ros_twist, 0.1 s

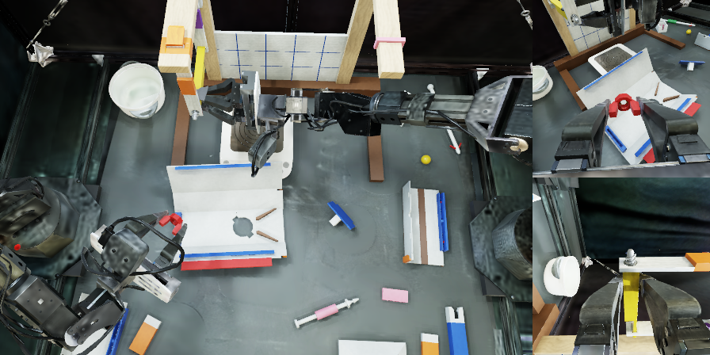R 196 161 211, 0 100 -2, -3 2 100, 17. L -15 188 161, 80 -47 -36, -54 -84 -9, 33. Camera -183 23 836, 36 2 -93, 5 -100 0

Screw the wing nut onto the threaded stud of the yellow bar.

right_twist: {linear: {x: 0.000, y: 0.000, z: 0.000}, angular: {x: 0.00, y: 0.00, z: 0.00}}
right_gripper: {position: 0.005}
left_twist: {linear: {x: 0.106, y: -0.020, z: 0.045}, angular: {x: -0.49, y: -0.15, z: 0.43}}
left_gripper: {position: 0.022}
